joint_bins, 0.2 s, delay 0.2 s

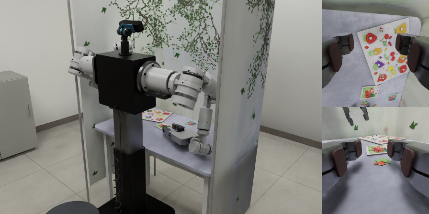R joints -30 95 80 90 117 106 159, 394 14 39, 37 92 -7, 92 -38 -7, 68. L joints 31 108 66 107 -136 135 -49, 442 434 117, 26 0 -97, 96 -3 26, 102. Camera -1083 -1141 869, 72 60 -34, 64 -77 0

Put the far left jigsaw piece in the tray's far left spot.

128 127 128 127 128 128 129 170 128 128 128 128 128 128 128 255
